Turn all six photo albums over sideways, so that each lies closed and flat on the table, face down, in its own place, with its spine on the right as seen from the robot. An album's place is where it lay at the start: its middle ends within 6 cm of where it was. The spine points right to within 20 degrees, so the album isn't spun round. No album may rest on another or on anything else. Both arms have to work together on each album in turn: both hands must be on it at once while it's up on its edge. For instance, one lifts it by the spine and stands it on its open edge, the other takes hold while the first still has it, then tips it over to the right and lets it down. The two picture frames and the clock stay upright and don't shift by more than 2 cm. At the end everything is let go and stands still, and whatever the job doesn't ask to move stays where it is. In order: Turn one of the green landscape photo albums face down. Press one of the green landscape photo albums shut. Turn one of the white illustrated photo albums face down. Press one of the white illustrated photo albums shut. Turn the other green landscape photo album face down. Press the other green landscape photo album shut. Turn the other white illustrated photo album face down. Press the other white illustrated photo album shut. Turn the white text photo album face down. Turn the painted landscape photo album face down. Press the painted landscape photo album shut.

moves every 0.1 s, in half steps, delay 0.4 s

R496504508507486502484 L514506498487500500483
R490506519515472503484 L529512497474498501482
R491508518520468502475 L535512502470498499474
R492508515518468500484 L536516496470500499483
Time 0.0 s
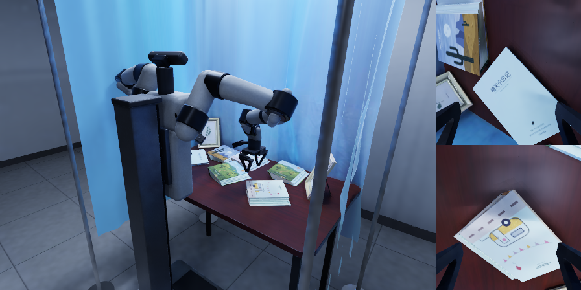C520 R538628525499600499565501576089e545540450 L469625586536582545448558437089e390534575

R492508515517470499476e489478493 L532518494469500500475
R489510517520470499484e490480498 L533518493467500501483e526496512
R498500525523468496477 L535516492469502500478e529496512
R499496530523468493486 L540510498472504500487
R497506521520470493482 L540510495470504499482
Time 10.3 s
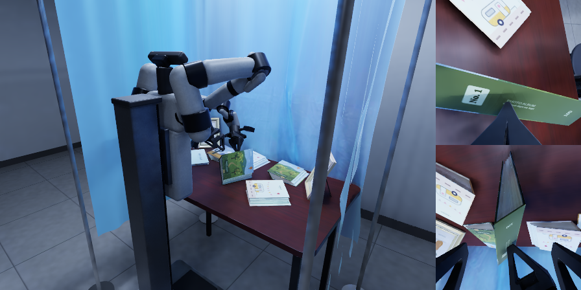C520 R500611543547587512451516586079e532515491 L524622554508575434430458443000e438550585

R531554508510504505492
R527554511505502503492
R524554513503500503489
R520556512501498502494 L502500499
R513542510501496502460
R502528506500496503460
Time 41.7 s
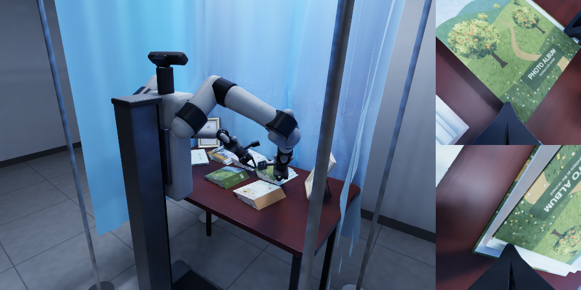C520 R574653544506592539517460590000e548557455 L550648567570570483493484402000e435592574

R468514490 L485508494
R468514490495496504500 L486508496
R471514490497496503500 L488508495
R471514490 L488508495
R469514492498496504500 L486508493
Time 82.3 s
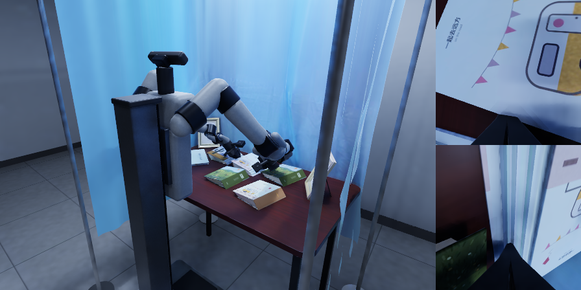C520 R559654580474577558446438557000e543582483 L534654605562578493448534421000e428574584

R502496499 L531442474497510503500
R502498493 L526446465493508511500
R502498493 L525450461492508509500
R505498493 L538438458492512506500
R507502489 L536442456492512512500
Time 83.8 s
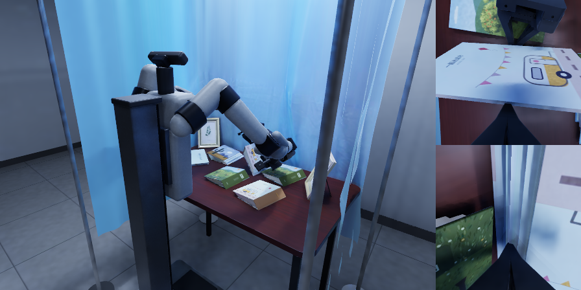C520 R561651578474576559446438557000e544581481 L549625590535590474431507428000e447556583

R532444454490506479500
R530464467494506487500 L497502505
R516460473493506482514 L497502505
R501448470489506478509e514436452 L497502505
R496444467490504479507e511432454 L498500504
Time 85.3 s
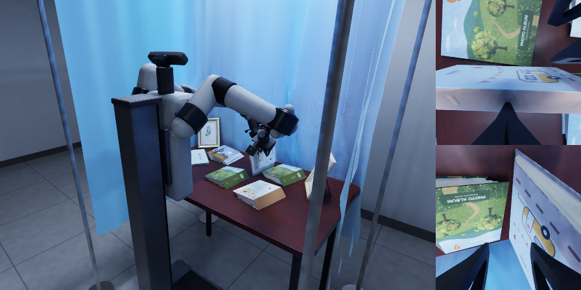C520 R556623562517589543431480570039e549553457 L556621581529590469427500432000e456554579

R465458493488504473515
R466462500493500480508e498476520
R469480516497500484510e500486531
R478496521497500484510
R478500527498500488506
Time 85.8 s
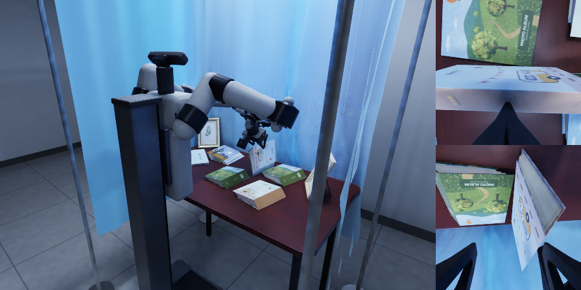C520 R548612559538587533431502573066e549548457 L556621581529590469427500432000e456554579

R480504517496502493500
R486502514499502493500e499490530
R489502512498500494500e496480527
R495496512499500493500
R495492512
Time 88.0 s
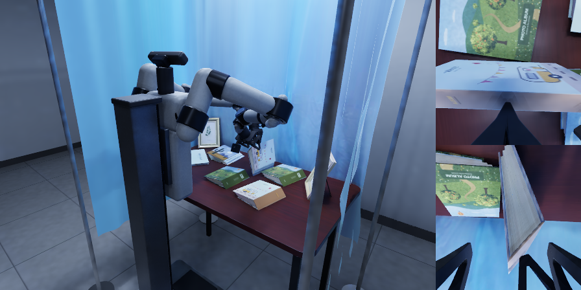C520 R546621570551580531434512575070e549549472 L555622583526591469428497431000e457553579

R497504503500498503488 L505500493
R497504500498498501488 L506500492
R497504500500498500487 L506502492
R497504500 L505502493
R497504500 L505500496
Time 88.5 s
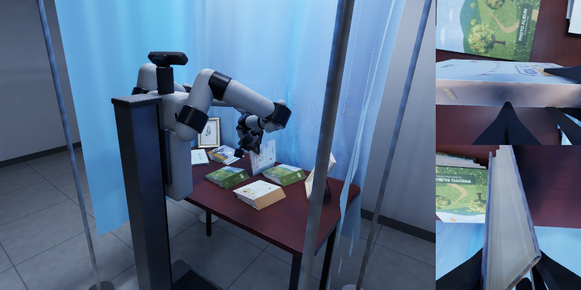C520 R549627573551580532434513574035e549554475 L555622583524592468428495431000e459553578

R492490506509494511490 L500486500
R488476510520490520490 L497472503
R488476513523490525490 L495478504
R488484513522490523490 L498486504
R492492515521490522490 L491468511
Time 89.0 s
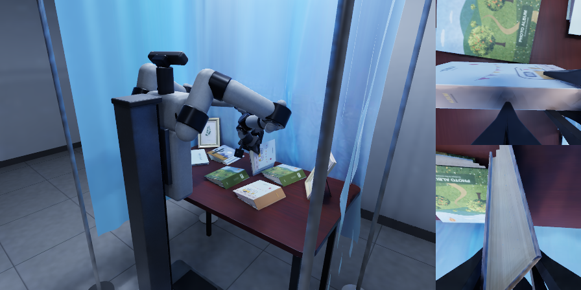C520 R549627573550580533433511574035e549554475 L555622582524592468428495431000e459553577

R490498513521490522490 L486442514
R495498510514494514490 L492446512
R501502510513496515490 L484454524502496493500
R499500517518494521490 L466464531501494492500
R502500512513496515490 L469478534502494496500
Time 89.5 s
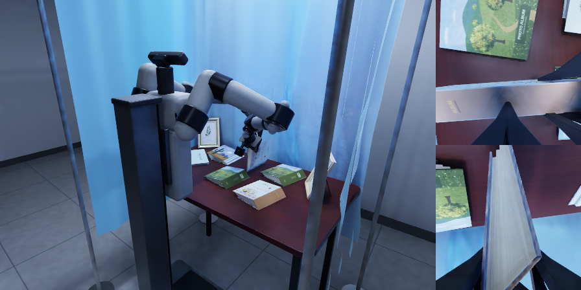C520 R546625576529580552427484566035e549553468 L554616584524592468427495431000e457550579

R499506508512494514490 L466490544503490495500
R494506518517492520490 L459496545504488489500
R499502514513494515490 L468498530502492490500
R497506515511494517490 L461510543502486490500
R488506526518490524490 L459514545503482485500
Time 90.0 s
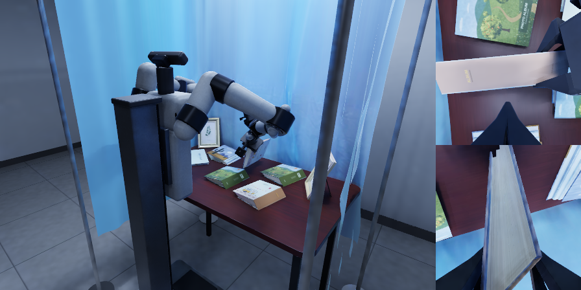C520 R545626580515576563427465559035e549556466 L548607591528591471430499429000e448545582

R484510534520488530490 L461520541504480483500
R489518530519490529490 L464530538504478483500
R486532533517490530490 L479538518503480482500
R480544535517488530490 L485544510501480483500
R487536524507492512516 L488546507501480483500
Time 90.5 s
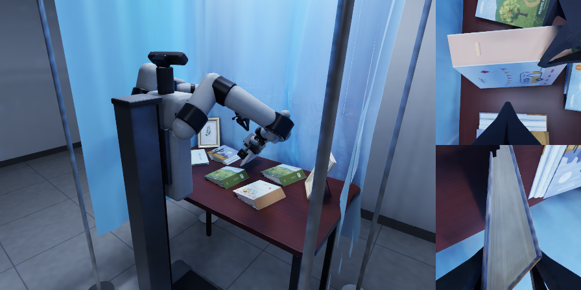C520 R545628584498568573431446548035e549562468 L540607602542589480439511422000e436546586

R492528506497496497516 L488546507501480483500
R499528496494498490527 L491554505500480482500
R503530497493498488517 L493564504500482482500
R507538496493500488524e496500514 L499574496498488488500
R503540497493500488516 L504576492498494494500
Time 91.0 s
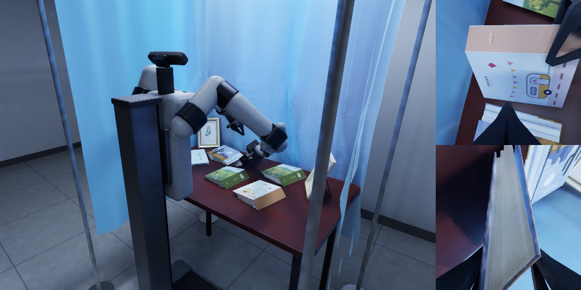C520 R544637590481557580440429537043e547572474 L535616608557582493457523413000e426554588

R500520503496500493508 L506550498
R514496501500500497511 L514548486
R525488495502500499511 L515554487
R526490494500500497506 L511550488
R524492491 L511544485
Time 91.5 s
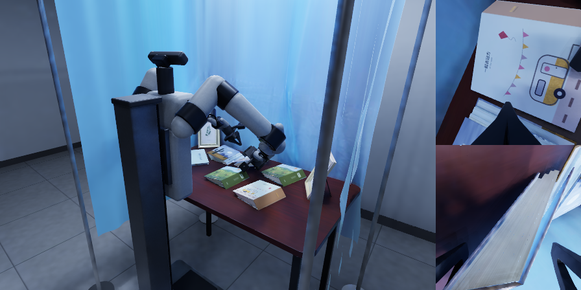C520 R544647587485564575433437540079e546573476 L533632610565576502471527408000e423565587

R522494489 L515534487
R522494489 L517530486
R516494494 L511520488
R513494497 L506518492
R513492497 L506516495
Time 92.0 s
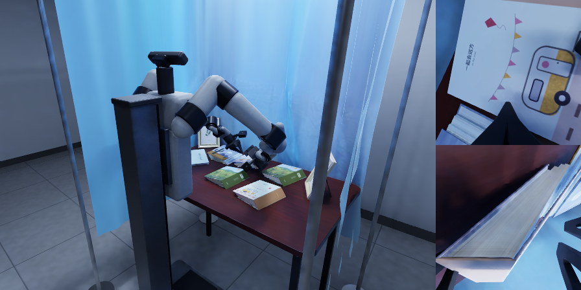C520 R548646586486564575433438540089e546573476 L535643609565576502471527408000e426572585

R513492497 L505518493
R513496494 L505516493
R510498494 L503508495
R510498494 L503506495
R512498493 L505504496
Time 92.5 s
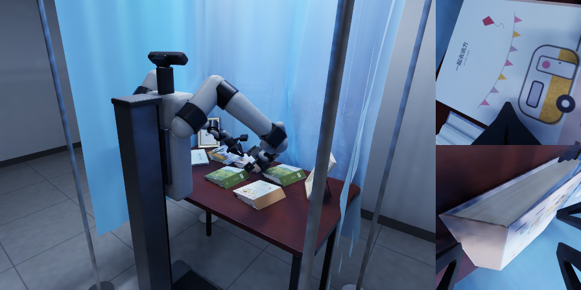C520 R551646585486564576433438540089e547572476 L536648608565576501470527409000e428575584

R515498493 L505506496
R516498491 L503506495
R510496494 L503506495
R506496498 L503504495
R504496499 L502504496
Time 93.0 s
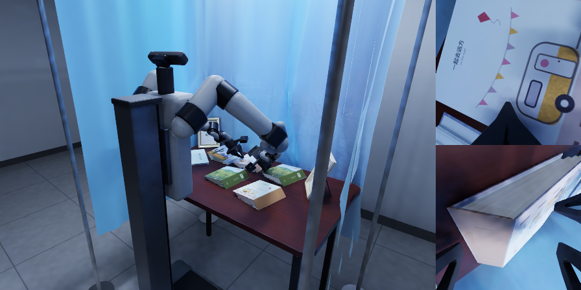C520 R552646584486564576433438540089e547571475 L536650608565576501470527409000e429576583

R503496500 L502504496
R503498500 L503504495
L503504495
L503504495
R502496499 L502504496
R502496499 L502504496
L500504494
L500504494
L500504494
L500504494
L500504494
L500504494
L500504494
L502504496e512476505
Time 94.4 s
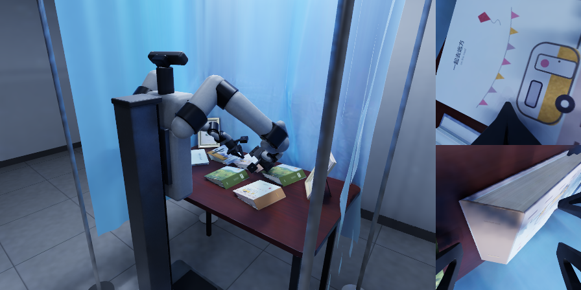C520 R554646583487564575432438541089e547571475 L537650608566576502470528409000e429576583

L502502496e528450508
L499502498e536438506
Le541440502
Le546442495
Le543450492
L502496499
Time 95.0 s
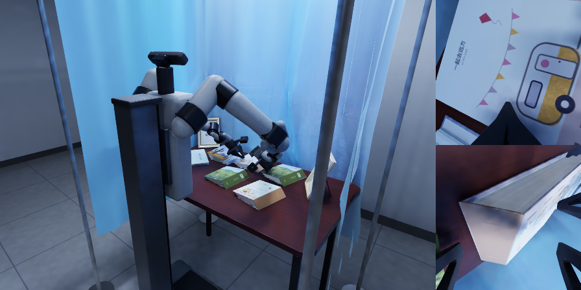C520 R554646583487564575432439541089e547571475 L537650608567574502471529409000e432570584

L502496499
hold
hold
R502470493500500500479 L490464501
R502438487501500502479 L479430500
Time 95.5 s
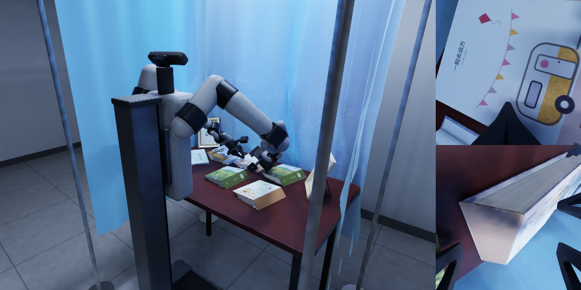C520 R554646583487564575432439541089e547571475 L538650608567574502471529409000e441559583

R491434492501504502468 L463428515497498503500
R476450494498508501479 L438452542495494510500
R471472496498506504490 L439482536496494511500
R455492499498508507486 L443494522495496510500
R443504504496514508486 L445492518492498509500
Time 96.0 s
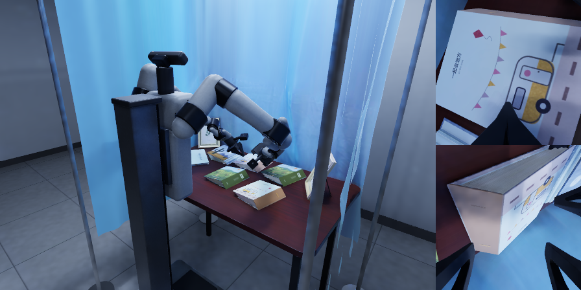C520 R554638582486563576433438540061e548567472 L537643604567574499469526409000e438554584

R426506508496512511493 L446490520491498511500
R424508509496512511488 L439488533495494512500
R426512508496514511488 L435492529495494512500
R421510509499512511494 L440492522493496511500
R420512510499512511492 L441490523492496509500
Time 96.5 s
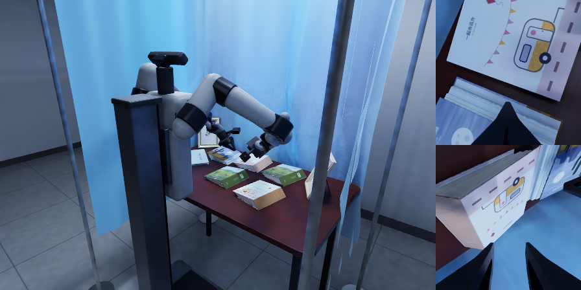C520 R544631582490565576438437546030e549563467 L523639611560580496470519406000e429546585

R420512510496512511492 L440490525493494511500
R420510510496512511500 L440490525493494511500
R421506512499512511500 L443492522493494511500
R420510510499514511500 L441492523493494511500
R421510509499512511500 L440492525493494511500
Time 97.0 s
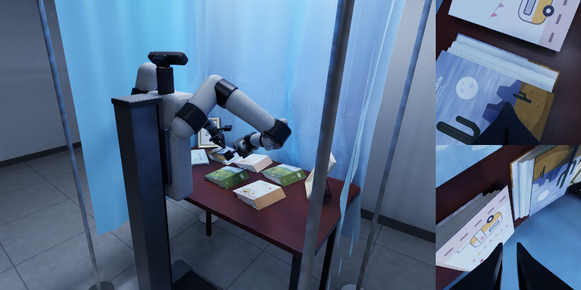C520 R527633584494566575448434554011e547568468 L508638617552585494472510405000e423541585

R417508510499512511492 L437490527495494512500
R421506512498512510492 L436490530495492512500
R418504511499510511500 L439490530495492512500
R418502511499512511500 L438490529495492512500
R420504510499514511500 L437492527496492514500
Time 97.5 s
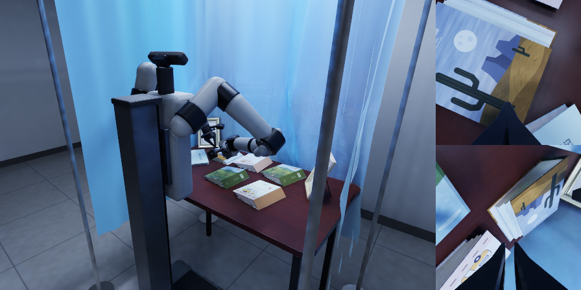C520 R509636587498567574460431561004e544577472 L494637621543590490475502403000e418537584

R422504510501510510500 L441492526496494511500
R451502507501506507500e479520528 L461492519498496507500
R464508504500508506500e482514523 L467494517500496506500
R467506504498508504500 L468494514498496507500
R463502505498506504500 L465494517499496508500
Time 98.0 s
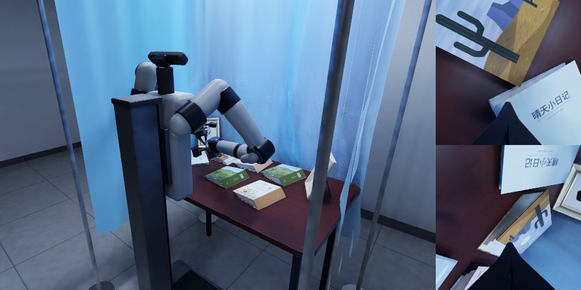C520 R493637589500567574471429565000e538587478 L481636626535593488480494402000e415534583

R465500506500506506500 L469494516501496507500
R473506502498504504500 L476494512
R477506501500504503500 L481496511500498503500
R482502500 L479496512
R483504499498504504500 L482496510500500503500
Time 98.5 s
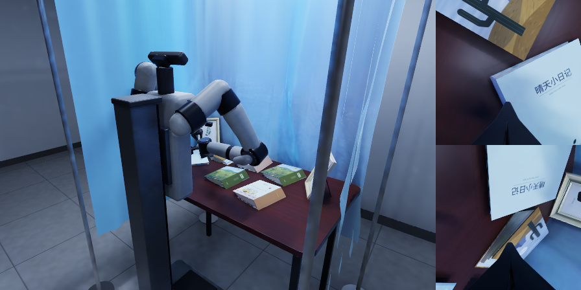C520 R482637591502567574478428566000e533592485 L472635630530594486484490402000e413533583

R486504499 L484496509
R487504500 L484496509501498504500
R486504499 L485496507
R486504499 L488496507
R492502499 L490496506
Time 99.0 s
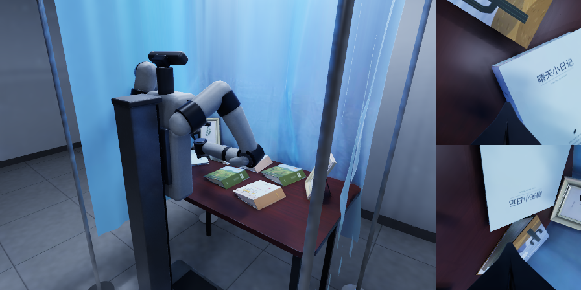C520 R478637591502568574481428567000e530594487 L469635631528595485486489402000e413533582

R496502498 L490496506
R496502498 L491496505
R496502498 L494496505
R496502498 L494496505
R496502498 L494496505
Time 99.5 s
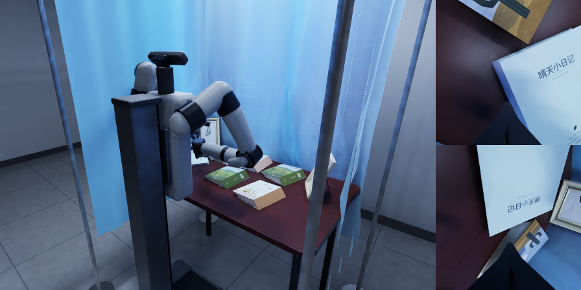C520 R476638592502568574481428567000e529595488 L468635631527595486486489402000e412532582

R496504498 L494496505
L494496505
L494496505
L497498503
hold
hold
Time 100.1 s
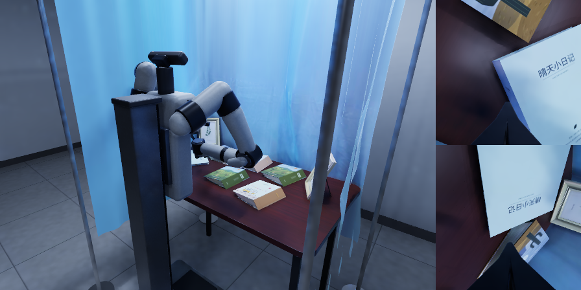C520 R476638591502568573482428567000e528596488 L468635631527595486486489402000e412532582

hold
R501528507 L497528503
R503558516 L491554505498498501500
R500552513 L493554501
R495542512 L506552492
R493542516503496503500 L519548497
R496542514 L513540502
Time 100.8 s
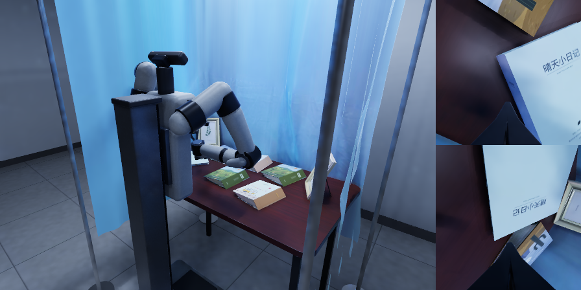C520 R476640592503568573482429568000e527596488 L466635633526596487487490401000e412532582

R497532505 L506534495
R493512516 L515520477
R488498529 L525510461
R490494522 L523502459
R492496509 L512494477497498500500
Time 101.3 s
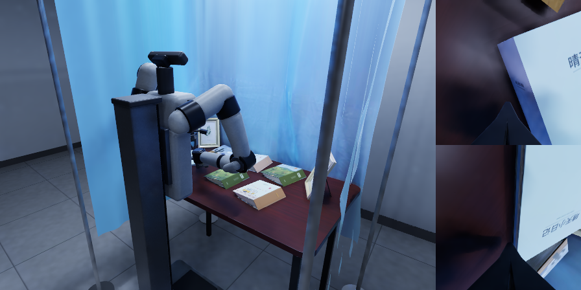C520 R477654595503568573481429568000e522601489 L462649633524596486489488401000e415540584

R495494504 L513478476490500503500
R497494500 L516464473486504509500
R497494497 L521450466483506511500
R502496493 L524444464482508513500
R500494494 L531444456482510513500
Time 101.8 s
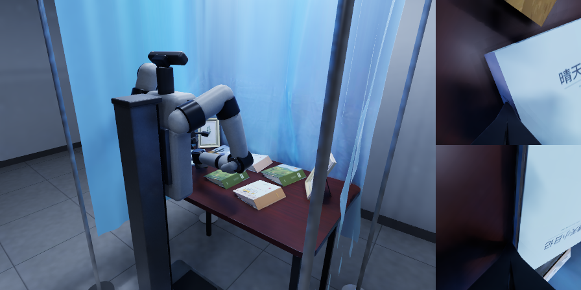C520 R476656597503569573481429568000e521602490 L465650629524596487489490401000e415540584

R499494496 L530448451483510514500
R499494498 L529454444483510514500
R499494498 L531458440482512513500
R497494497 L531462435480512514500
R499494496 L529468429482512515500
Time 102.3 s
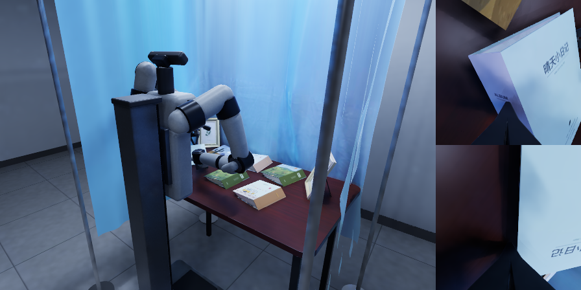C520 R476656596503569573481429568000e521602490 L465637624511596475489476404000e417532583

R499494496 L530472427482512513500
R499494496 L532474423482512513500
R497494497 L527484433483510511500
R497494497 L523492441486510509500
R498472479494498500500 L513502463491506505500
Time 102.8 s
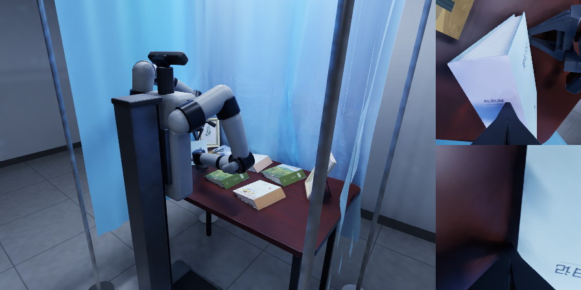C520 R476656595503569573481429568000e521602489 L469626615497593464488464407000e422526581

R501452460489496499500 L509504477494504502500
R508436457486496496500 L504504486
R516462473490500495500 L502504490
R506464476488498495514 L502504490
R492450472481498493511 L504504489
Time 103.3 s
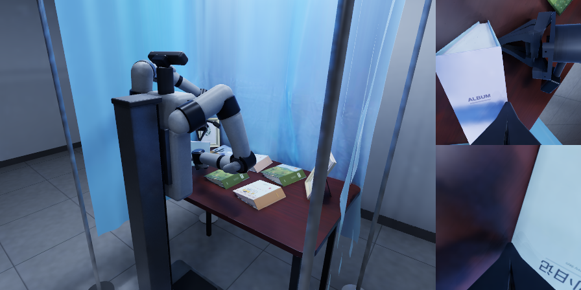C520 R475653591501571570481431570000e524600488 L473622603487589456486454412000e428524579

R485428473481496493509e526446533 L505504490
R478424492481496493520e512448555 L504504492
R467430501476496494520 L504504492
R463438505479498494511 L504504489
R458436506479498494522 L504504489
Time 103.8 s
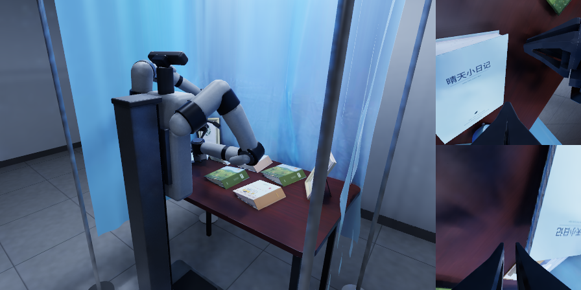C520 R475644583503580559478443579011e530593488 L473622603487588455486454413000e428524579

R460434505476498494521 L504504492
R462436508479498494511e479424578 L505504490
R464442510478500492520e472410581 L504504489
R468442514475502489519 L504504489
R465448514481500493510 L504504492
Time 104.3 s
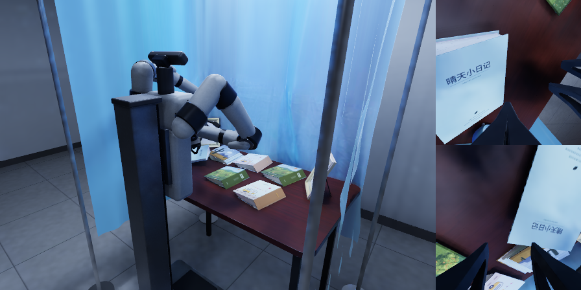C520 R467627581509591540473464589045e529581504 L473622603487588455486454413000e428524579

R475470526488500495512 L504504492
R485496529488502495511e464454535 L504504489
R491506526489502496506e468464527 L504504489
R489496527495498497500 L504504492
R485496523 L504504489
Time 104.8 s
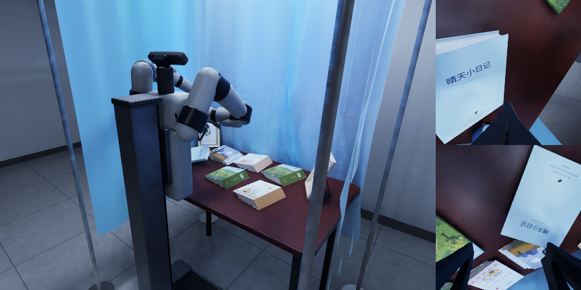C520 R459614584515597521473483595071e521563522 L473622603487588455486454413000e428524579

R489500515496498498500 L505504490
R491500511e480464514 L504504492
R491498511496498501500e482456513 L504504492
R497494515499498498500 L504504489
R495498512497500497500 L504504489
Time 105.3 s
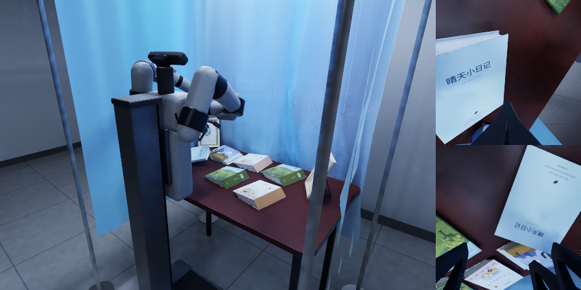C520 R457615590518597513474492596079e515556528 L473622603487588455486454413000e428524579

R493498511 L504504492
R491498505e484466506 L504504492
R494498502e490468503 L505504490
R501494507 L504504489
L504504489
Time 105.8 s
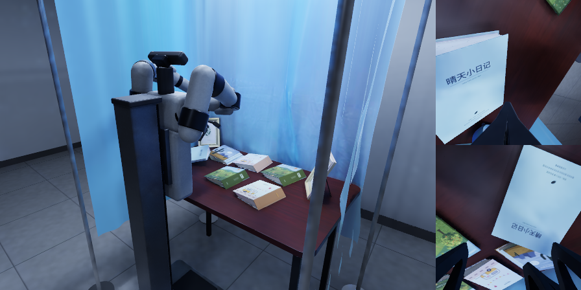C520 R456616593520598510475495597079e511551530 L473622603487588455486454413000e428524579

L504504492
L504504492
L504504489
L504504489
L504504492
L504504492
L504504489
L504504489
L504504492
L504504492
L504504492
L504504489
L504504489
L504502492
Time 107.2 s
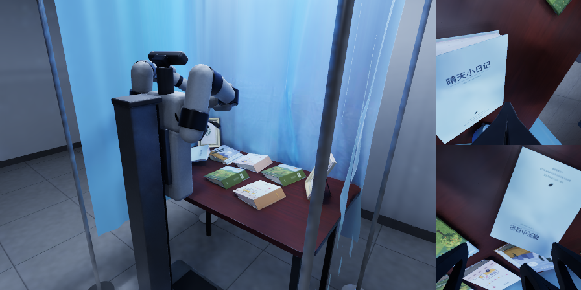C520 R455615593519598509475496597079e509547531 L473622603487588455486454413000e428524579

L504502492
L504502492
L504502492
L504502492
L502502493
L502502496
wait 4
R504476492504498502490 L496476508502500499500
R508452485510496505490 L494450518
R520476480519496507474 L483470538512498498500
R536514478526500509480e556494464 L468502558520496499500
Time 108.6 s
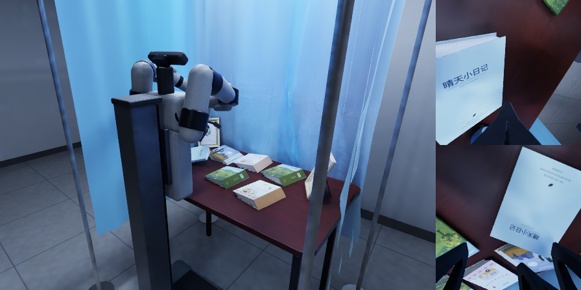C520 R455615593519598509475496597079e510547530 L474622602487588455485453413000e428524579

R544540468525500508470e558508457 L453528563518496500500
R544534468525500508480 L454534560517496499500
R539528472532498510473 L453530563520496499500
R542538462532500513484 L453528563518496500500
R546542461532502513489 L453528563518496500500
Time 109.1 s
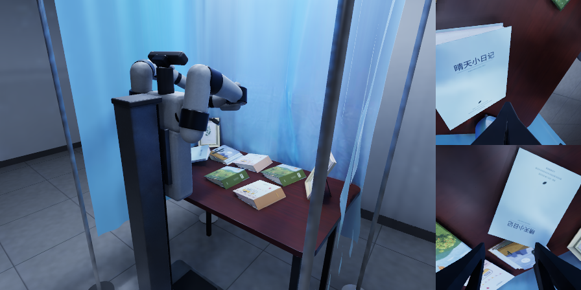C520 R457612589513597523470482594047e517545526 L472618605487590458486457411000e426521578

R547538463532504513500 L454530560518496500500
R541534465530504511495 L456528556518498500500
R537530469525504508500 L460524549516498500500
R529524476519504507500 L467518541513498500500
R518510490512504505500 L479508528508500501500
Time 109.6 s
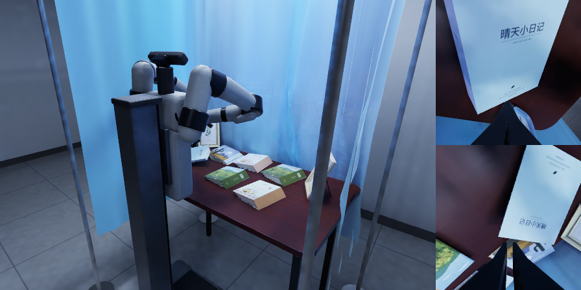C520 R467622578503587550470453583003e532554511 L461627620489595472488470405000e422525580

R514508491511504504500 L482506525508500501500
R514506491513502502500 L482506525507500499500
R516514484510502502500 L479508525507498499500
R515510490508504504500 L481504524508498501500
R512506493508504504500 L485502523508500501500
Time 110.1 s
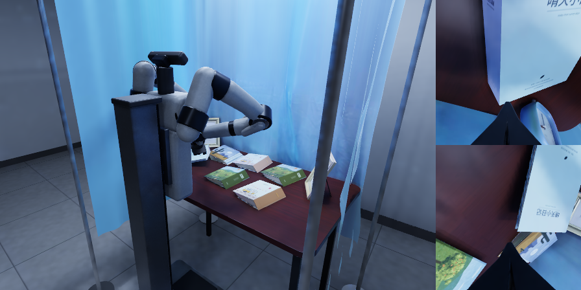C520 R474629572499578563474439575000e539561499 L455632627489597480489478403000e420528581

R510506494507502502500 L487502522506500500500
R510506494 L487502522
R507504496506502500500 L488502520506500500500
R507504496507502502500 L491500518507500499500
R506506495 L492500515
